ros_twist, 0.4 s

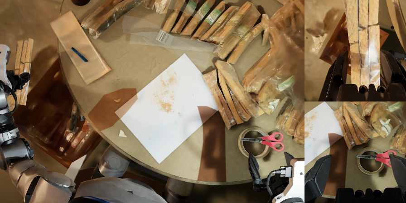R 240 -278 192, 72 33 -61, 37 -93 -7, 84. L 219 440 74, 50 15 -85, 31 -95 1, 45. Camera 148 -12 858, 17 7 -98, 36 -93 0

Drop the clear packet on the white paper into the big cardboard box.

right_twist: {linear: {x: 0.000, y: 0.000, z: 0.000}, angular: {x: 0.00, y: 0.00, z: 0.00}}
right_gripper: {position: 0.083}
left_twist: {linear: {x: 0.000, y: 0.001, z: -0.001}, angular: {x: 0.00, y: 0.01, z: 0.00}}
left_gripper: {position: 0.042}
